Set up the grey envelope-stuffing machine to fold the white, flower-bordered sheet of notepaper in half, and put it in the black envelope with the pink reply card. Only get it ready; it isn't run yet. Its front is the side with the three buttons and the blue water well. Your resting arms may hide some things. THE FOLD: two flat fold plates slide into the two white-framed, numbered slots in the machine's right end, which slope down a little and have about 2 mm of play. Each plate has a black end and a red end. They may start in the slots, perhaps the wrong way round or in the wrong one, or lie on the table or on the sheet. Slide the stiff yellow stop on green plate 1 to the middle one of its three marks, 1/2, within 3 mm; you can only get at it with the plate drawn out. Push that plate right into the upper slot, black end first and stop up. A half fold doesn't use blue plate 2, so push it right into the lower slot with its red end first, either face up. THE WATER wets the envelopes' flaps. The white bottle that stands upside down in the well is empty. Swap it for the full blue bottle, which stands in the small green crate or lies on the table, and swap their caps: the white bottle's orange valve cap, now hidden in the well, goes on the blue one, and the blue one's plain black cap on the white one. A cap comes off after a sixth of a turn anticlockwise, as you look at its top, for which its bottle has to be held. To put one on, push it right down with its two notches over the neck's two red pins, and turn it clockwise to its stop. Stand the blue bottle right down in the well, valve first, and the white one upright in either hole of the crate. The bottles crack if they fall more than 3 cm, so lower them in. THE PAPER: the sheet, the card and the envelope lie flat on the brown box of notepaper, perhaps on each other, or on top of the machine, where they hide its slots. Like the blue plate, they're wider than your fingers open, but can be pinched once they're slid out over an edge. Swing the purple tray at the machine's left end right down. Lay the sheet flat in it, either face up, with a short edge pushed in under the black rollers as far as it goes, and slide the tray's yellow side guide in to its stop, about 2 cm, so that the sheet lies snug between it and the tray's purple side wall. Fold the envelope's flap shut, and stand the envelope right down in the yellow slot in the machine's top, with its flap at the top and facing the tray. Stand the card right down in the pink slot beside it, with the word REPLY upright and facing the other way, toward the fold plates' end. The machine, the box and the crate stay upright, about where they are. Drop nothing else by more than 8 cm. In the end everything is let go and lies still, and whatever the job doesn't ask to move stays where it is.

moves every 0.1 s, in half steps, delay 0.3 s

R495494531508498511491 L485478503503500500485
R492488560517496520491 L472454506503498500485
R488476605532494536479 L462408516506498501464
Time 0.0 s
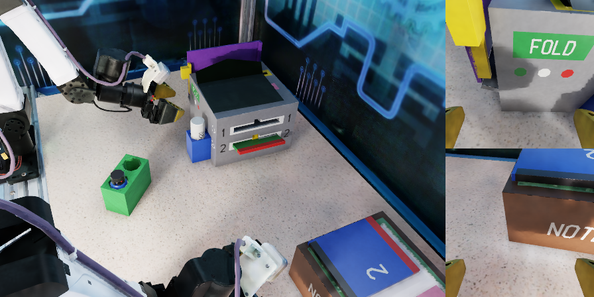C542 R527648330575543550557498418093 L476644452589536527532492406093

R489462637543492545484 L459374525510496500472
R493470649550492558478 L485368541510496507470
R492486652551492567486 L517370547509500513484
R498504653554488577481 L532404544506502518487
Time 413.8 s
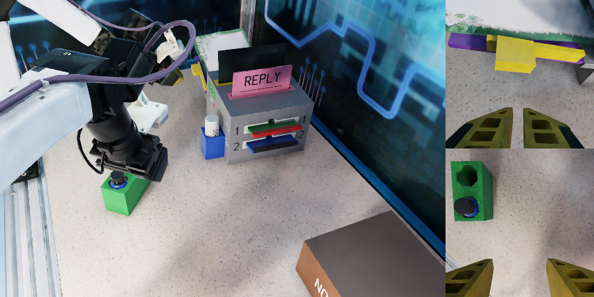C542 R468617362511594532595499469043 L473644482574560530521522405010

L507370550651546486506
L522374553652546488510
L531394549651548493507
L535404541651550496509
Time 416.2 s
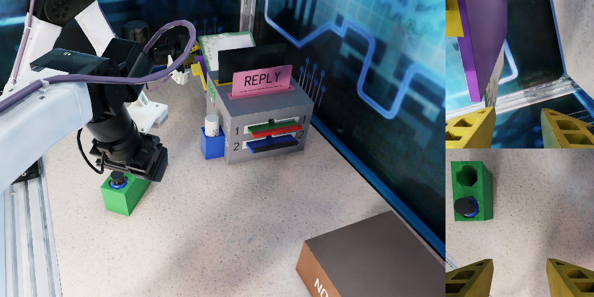C542 R468617362511594532595499469043 L487636509593505537484595528037

L512442489519508489500
L511444487519508489500
L509450488516506488500
L505454489515506489500
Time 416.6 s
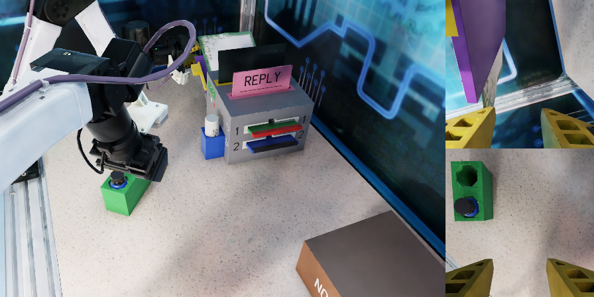C542 R468617362511594532595499469043 L487635509593505537484594529037

L502460493511504492500
L501468494508504494500
L500476497504502495500
L499478498
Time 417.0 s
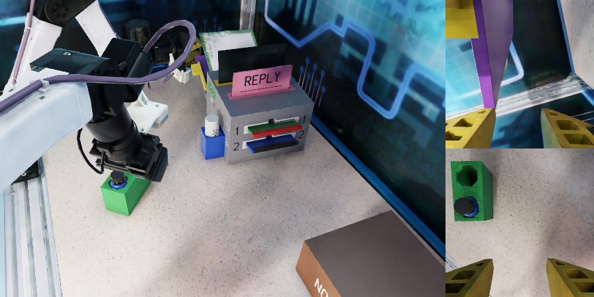C542 R468617362511594532595499469043 L488632509593501536487593533037

L499482498
L498486501
L498494501
hold
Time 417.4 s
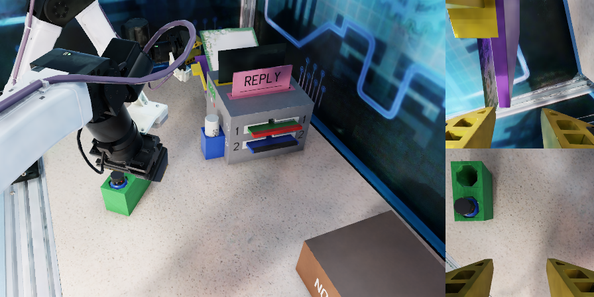C542 R468617362511594532595499469043 L488630508594498535488593536037

L498504501
L498504501
L498504501
L498504501
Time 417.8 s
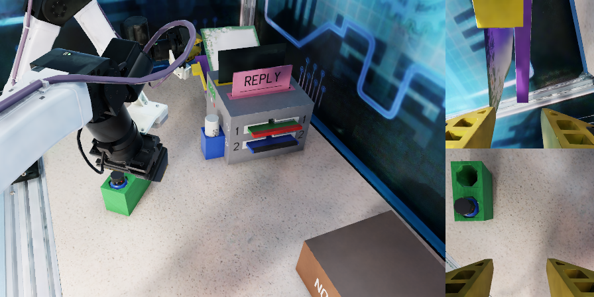C542 R468617362511594532595499469043 L488629508594497535489593536037

L498504501
L500504500
L498504501
L498504501
L500504500
L497508502
L494512502
L488510501
L485508496
L483508490
L479504488
L480502490
L484502495
L488506497
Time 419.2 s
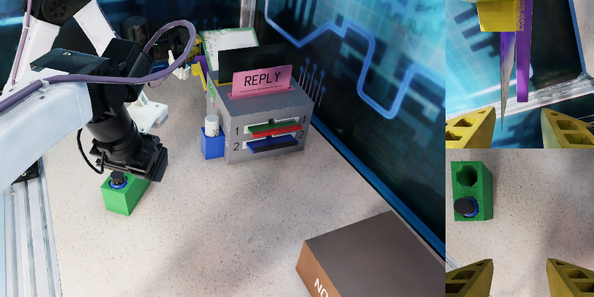C542 R468617362511594532595499469043 L488629507594498534489593535037

L488510497
L488512497
L488512497
L492508499
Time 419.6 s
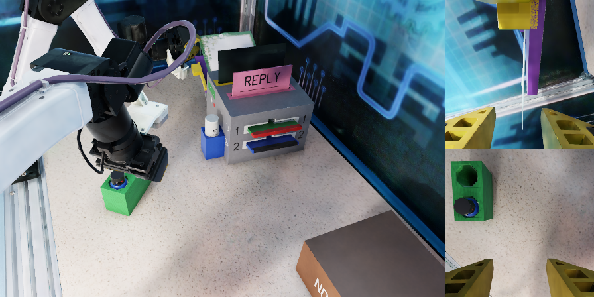C542 R468617362511594532595499469043 L487628507594497534490593536037

L496502498
hold
hold
hold
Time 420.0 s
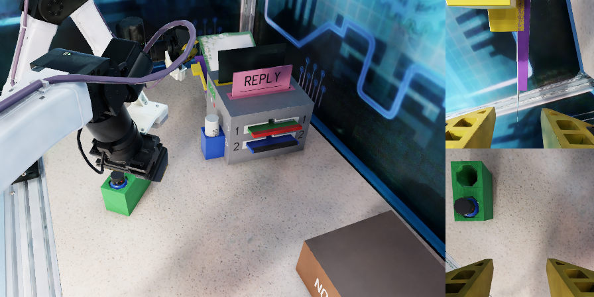C542 R468617362511594532595499469043 L486629507594498534489593535037

hold
L486500495
L472502488
L458500484
L455496483
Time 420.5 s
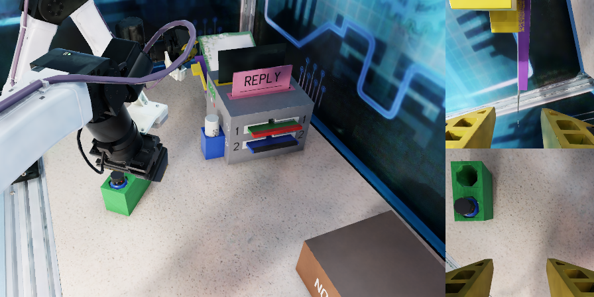C542 R468617362511594532595499469043 L485629506594498534489593535037

L456492480
L459492478
L467500465501502504493
L474506455500500510493
